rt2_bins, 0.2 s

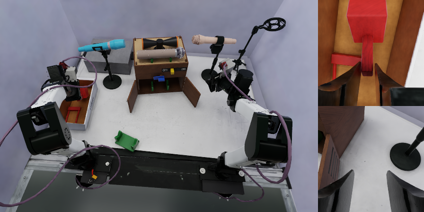R 420 -256 179, 84 48 -24, 52 -85 10, 46. L 307 427 98, 60 13 -79, 21 -98 -1, 16. Camera -188 -13 849, 53 2 -85, 7 -100 2

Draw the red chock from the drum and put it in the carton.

0 118 139 126 124 132 138 119 128 128 128 128 128 129 166
